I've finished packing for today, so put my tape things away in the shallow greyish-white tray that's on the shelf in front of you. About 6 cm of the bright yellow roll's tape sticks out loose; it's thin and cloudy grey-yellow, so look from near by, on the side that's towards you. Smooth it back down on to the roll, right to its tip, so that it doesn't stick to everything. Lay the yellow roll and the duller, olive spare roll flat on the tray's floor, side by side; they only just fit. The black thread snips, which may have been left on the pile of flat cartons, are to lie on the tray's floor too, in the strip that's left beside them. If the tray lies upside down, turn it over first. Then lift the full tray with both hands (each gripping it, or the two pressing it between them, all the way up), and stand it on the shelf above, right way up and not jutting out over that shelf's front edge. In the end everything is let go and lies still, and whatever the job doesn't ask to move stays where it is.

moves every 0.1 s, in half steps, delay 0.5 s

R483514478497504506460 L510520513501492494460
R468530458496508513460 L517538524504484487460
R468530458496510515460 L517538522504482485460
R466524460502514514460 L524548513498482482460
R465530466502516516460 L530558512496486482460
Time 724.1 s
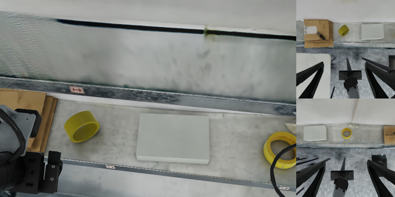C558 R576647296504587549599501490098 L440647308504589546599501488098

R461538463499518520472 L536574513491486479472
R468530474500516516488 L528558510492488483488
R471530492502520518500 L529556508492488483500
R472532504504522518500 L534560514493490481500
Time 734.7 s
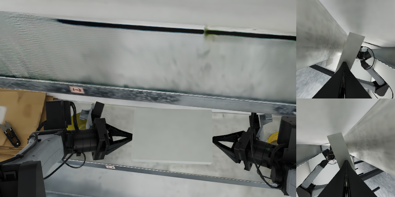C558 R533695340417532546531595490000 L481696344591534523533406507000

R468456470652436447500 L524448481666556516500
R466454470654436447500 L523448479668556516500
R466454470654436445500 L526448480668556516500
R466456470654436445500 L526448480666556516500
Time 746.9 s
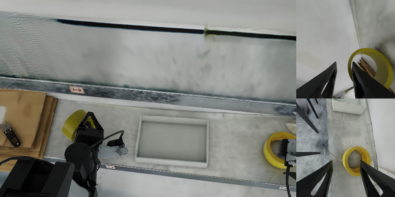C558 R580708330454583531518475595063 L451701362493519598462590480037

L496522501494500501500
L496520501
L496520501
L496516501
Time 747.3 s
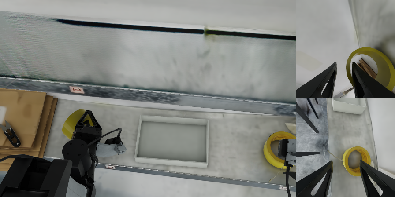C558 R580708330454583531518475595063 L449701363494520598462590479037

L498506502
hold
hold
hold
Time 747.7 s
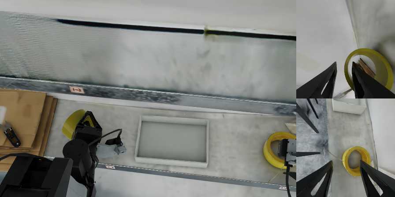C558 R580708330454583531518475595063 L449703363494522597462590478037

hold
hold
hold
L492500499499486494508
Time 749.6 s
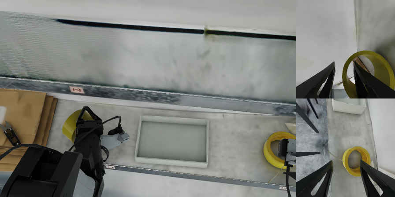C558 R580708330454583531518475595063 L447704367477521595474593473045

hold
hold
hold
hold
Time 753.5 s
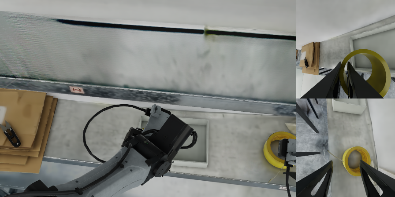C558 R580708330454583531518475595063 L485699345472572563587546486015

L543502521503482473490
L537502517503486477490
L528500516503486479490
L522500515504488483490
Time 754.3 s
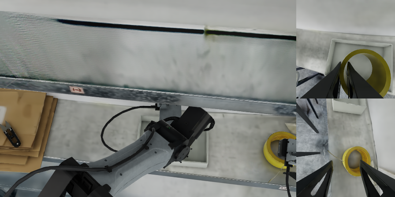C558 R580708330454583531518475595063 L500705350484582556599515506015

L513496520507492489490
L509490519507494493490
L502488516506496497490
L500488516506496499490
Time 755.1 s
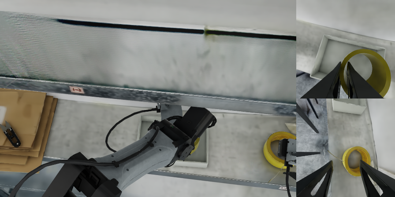C558 R580708330454583531518475595063 L505709351490584553599503514015

L495494509
L495496505
L497498504
L496498503
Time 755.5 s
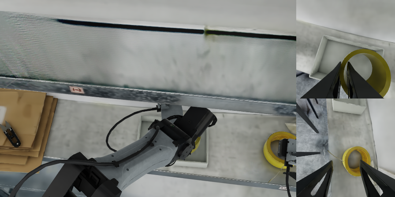C558 R580708330454583531518475595063 L506708351491584554599502514015

hold
hold
hold
hold
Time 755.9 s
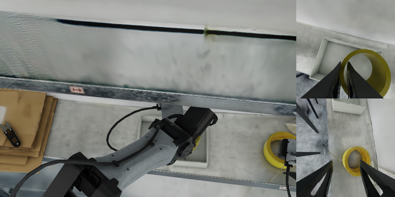C558 R580708330454583531518475595063 L505707352490583555599502515015

hold
L502504498498500500490
L501508496494500501490
L504512497492500503490
L506516497490500503490
L505520495492500501490
L503522492494500501490
L501522490494500501490
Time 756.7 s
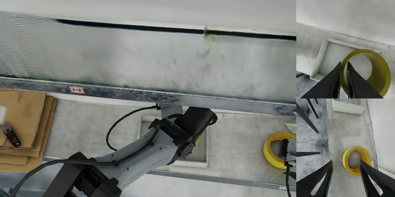C558 R580708330454583531518475595063 L505707353490582556599502515015

L501524490494500501490
L501528490
L501530490
L498528488
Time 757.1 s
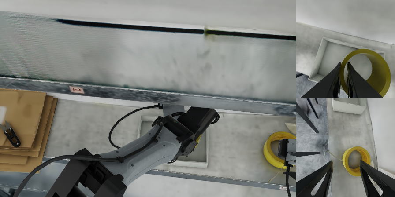C558 R580708330454583531518475595063 L506709353488583554599505515015

L498526488494500499490
L503522490
L503522492496500499490
L509522491
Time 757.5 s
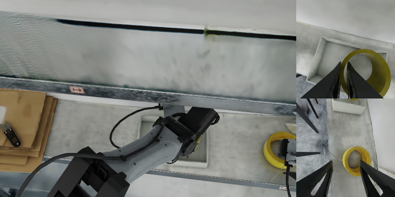C558 R580708330454583531518475595063 L506711354488583554599505515015

L513522490496502499490
L513522488494502501490
L517520492
L520514497
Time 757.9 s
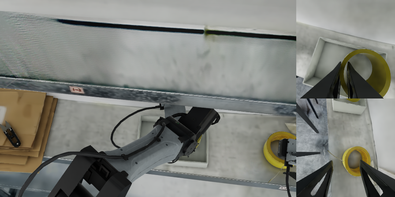C558 R580708330454583531518475595063 L507712354488583554599504515015

L520508497
L520508495
L522510495
L521512493
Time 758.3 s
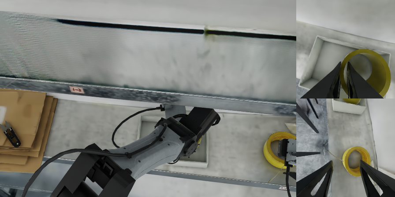C558 R580708330454583531518475595063 L507714355487584553599505515015

L517516494
L513518492
L511518494
L511514494
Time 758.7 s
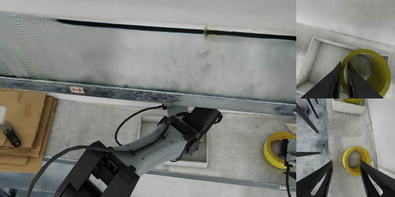C558 R580708330454583531518475595063 L509715356488583554599504516015

L511508494
L511506494
L511506492
L509506493
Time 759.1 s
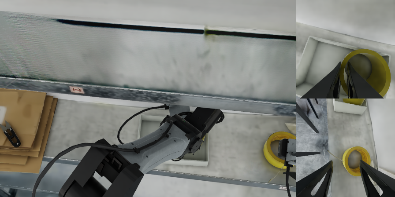C558 R580708330454583531518475595063 L510716357487584553599505516015

L509506493
L509506493
L509506493
L507504493
L505504495
L501504496
L500504498
hold
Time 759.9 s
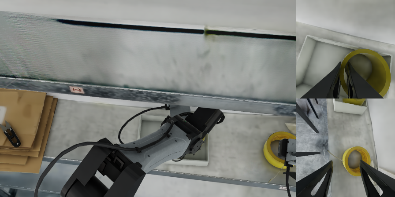C558 R580708330454583531518475595063 L510717357487584553599505516015

hold
hold
hold
hold
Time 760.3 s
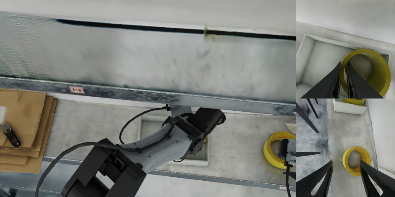C558 R580708330454583531518475595063 L511718357488584553599504515015

L500502498500498500522
L500502498498498500522
L500502498500498500517
hold
L498492502
L498494502
L503472506504500497500
L507450509507500495500
L506436501505500495500
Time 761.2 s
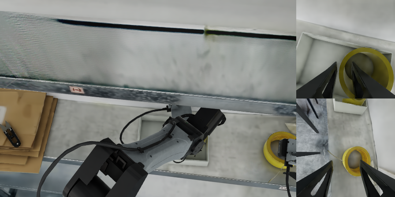C558 R580708330454583531518475595063 L511719356488585552599505515036

L501424492504498497500
L485420492507496495500
L471418498511494490500
L442430502511492490500
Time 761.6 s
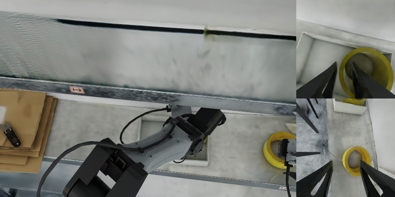C558 R580708330454583531518475595063 L511718356488585552599505515036

L415452497507490495500
L413476499504490497500
L413486497500492500508
L412490493500494500508
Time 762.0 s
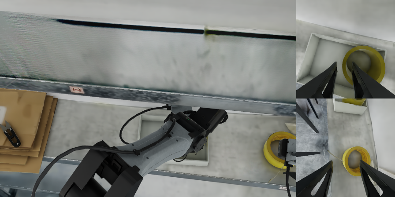C558 R580708330454583531518475595063 L511712354487585551599505516036

L402488493500494500500
L425488494
L426488492500498502500
L422492490498498502500
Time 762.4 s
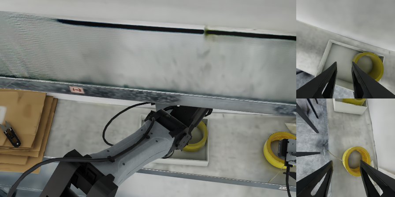C558 R580708330454583531518475595063 L501705355487584553598501522038

L404494489498494502500
L428492491
L430492489500498500500
L424494488500498500500
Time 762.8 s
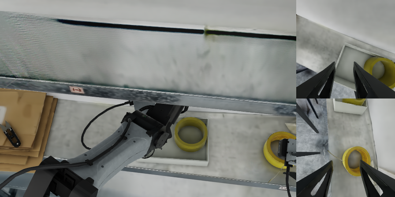C558 R580708330454583531518475595063 L489704355485584553596501527044

L405494486498494500500
L430494489
L434494489500498500500
L428496487500498500500
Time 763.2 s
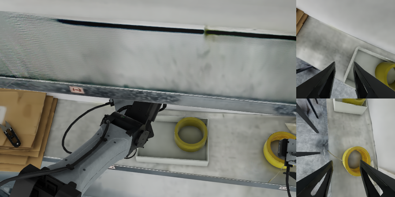C558 R580708330454583531518475595063 L477704354482584551595501531044

L407496484500496502500
L432496487
L436496486498500502500
L430498487498498500500
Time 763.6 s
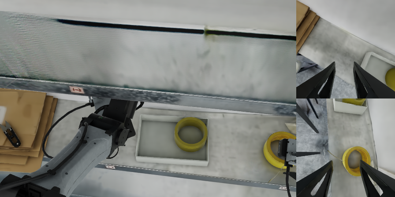C558 R580708330454583531518475595063 L465703354480584550593501536044

L411498486498494500500
L431498485
L434498487500498500500
L428498487500498500500
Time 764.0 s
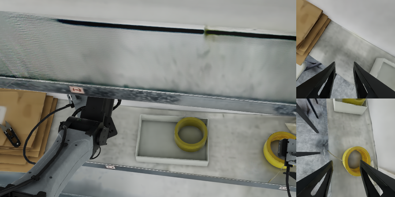C558 R580708330454583531518475595063 L453702354477584549591501541044

L414496487500494500500
L434496487
L436496490500498500500
L429494493500498500500
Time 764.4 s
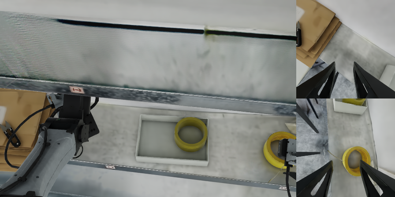C558 R580708330454583531518475595063 L441702354475584547589501546044

L414492493502494500500
L434492501
L434490505502500500500
L432492507500498500500
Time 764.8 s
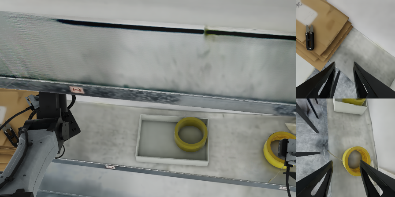C558 R580708330454583531518475595063 L429702353472585545586501551044

L428494504500496500500
L436496500
L458496500500502500500
L468502500500500500500
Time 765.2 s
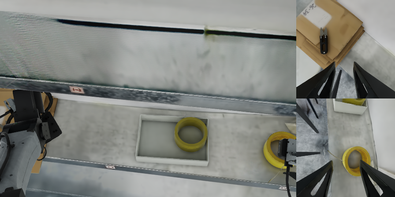C558 R580708330454583531518475595063 L416702351470585543583501556044

L472506500
L469510498500498500500
L471506498
L476506499502498500500
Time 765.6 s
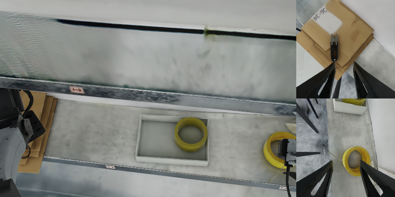C558 R580708330454583531518475595063 L406702351468585541580502560044

L476504499
L478506499502498500500
L477508497
L482506498
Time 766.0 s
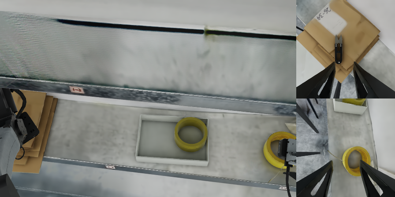C558 R580708330454583531518475595063 L402703351467586539579502562044

L486504498
L490502499
L492502499
L492502499
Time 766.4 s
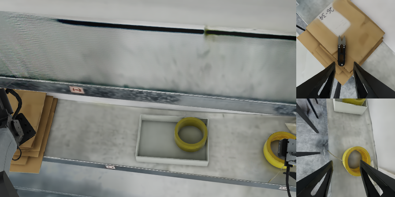C558 R580708330454583531518475595063 L399704350466586539577502563044

L494502499
hold
hold
hold
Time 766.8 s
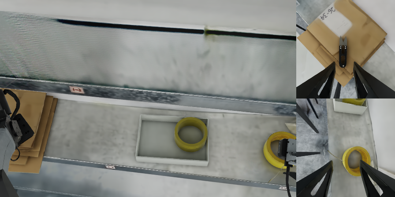C558 R580708330454583531518475595063 L398705350466586539577501564044

hold
L499516496
L501526496
L503532490
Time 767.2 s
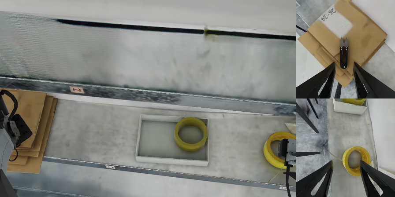C558 R580708330454583531518475595063 L397705350466585540578501563044

L506538483492500497500
L506534483492500497500
L504532485494498497500
L504530485496498497500
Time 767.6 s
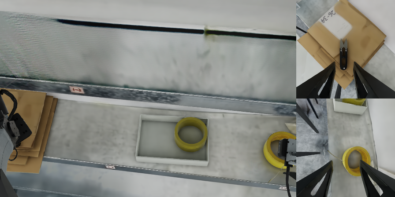C558 R580708330454583531518475595063 L396705351466584541578501563044

L503530490
L501528492
L503526494
L503520492
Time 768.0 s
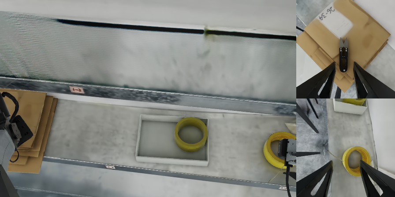C558 R580708330454583531518475595063 L396708351466585541578501563044

L505514491
L505512491
L505512491
L505512489
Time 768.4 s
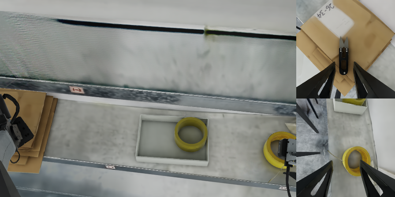C558 R580708330454583531518475595063 L396711352466585540578501563044

L505512489
L505510491
L503506494
L501504496
L502502498
hold
